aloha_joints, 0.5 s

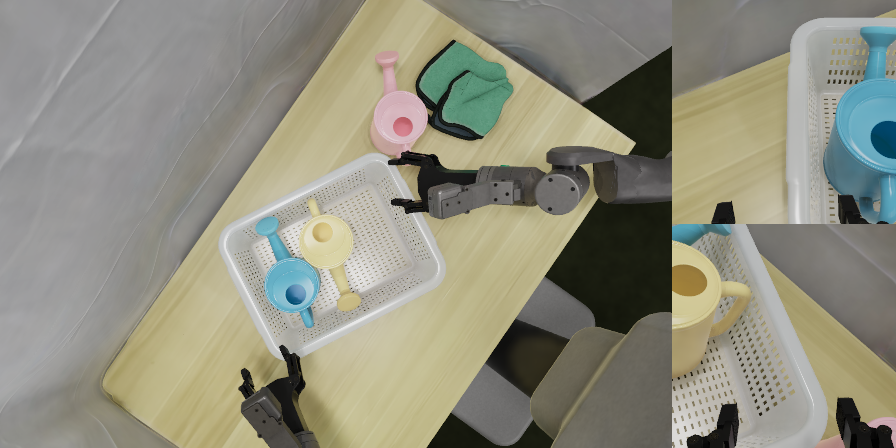R joints -3 42 -30 -124 13 42 0, 426 -97 177, 74 40 -54, 63 -70 34, 60. L joints 15 25 -14 -121 -9 54 -34, 428 270 172, 72 -31 -62, -38 -92 1, 66. Camera 442 52 1042, 3 -4 -100, -81 -58 0
[0.265, 0.432, -0.245, -2.120, -0.149, 0.947, -0.595, 0.91, -0.046, 0.726, -0.520, -2.156, 0.234, 0.732, 0.008, 0.83]

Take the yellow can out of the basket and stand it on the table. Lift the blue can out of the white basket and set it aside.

[0.328, 0.458, -0.178, -2.158, -0.164, 0.914, -0.561, 0.79, 0.128, 0.755, -0.815, -2.073, -0.031, 0.581, 0.130, 0.74]
